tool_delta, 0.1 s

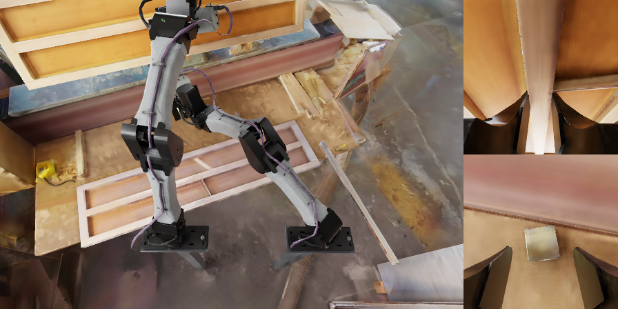R -196 809 673, -47 43 77, 86 0 52, 72. L -194 445 676, -30 44 85, 13 90 -42, 24. Camera 856, 0 88 48, 100 0 0

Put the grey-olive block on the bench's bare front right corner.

R492498511506501497501 L500500500500500500476
